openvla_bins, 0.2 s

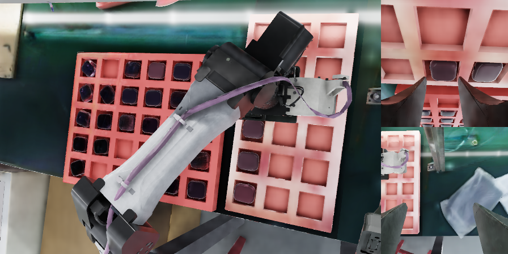R 236 81 347, 33 -78 52, 91 13 -39, 87. L 125 -57 691, 40 4 92, -8 100 -1, 42. Camera 723, -40 -5 -92

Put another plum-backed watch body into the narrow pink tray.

128 128 128 128 128 128 255 115 124 120 132 130 126 118
